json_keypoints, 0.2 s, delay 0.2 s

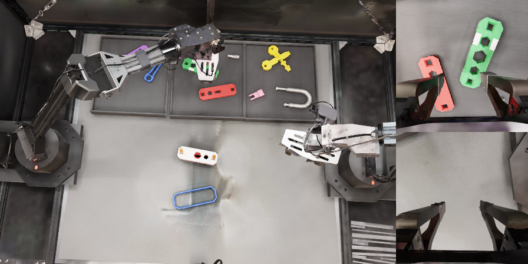R 12 -269 102, -1 0 -100, -32 -95 0, 49. L 272 -2 56, -1 1 -100, 100 -1 -1, 51. Camera -164 10 1061, 23 1 -97, 5 -100 0
{"right": {"points": [12.4, -269.2, 222.3, 22.5, -236.1, 102.3, 0.5, -301.4, 102.2]}, "left": {"points": [272.6, -3.6, 175.8, 306.9, -2.3, 55.5, 236.3, -1.4, 56.1]}}

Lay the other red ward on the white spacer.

{"right": {"points": [12.4, -269.3, 222.4, 22.6, -235.7, 102.5, 0.4, -301.5, 102.3]}, "left": {"points": [240.3, -26.4, 180.9, 275.2, -21.3, 60.9, 204.6, -30.3, 61.0]}}
